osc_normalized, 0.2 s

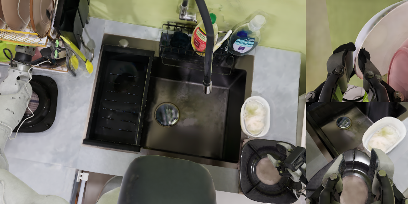R 289 -371 150, 53 69 -49, 79 -61 -1, 40. L 618 514 171, 97 -10 20, 19 -9 -98, 4. Camera 161 14 1166, 23 3 -97, 14 -99 0

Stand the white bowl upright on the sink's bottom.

[0.000, 0.000, 0.000, 0.000, 0.000, 0.000, 0.34, -0.001, 0.000, -0.002, 0.000, 0.000, 0.000, 1.00]
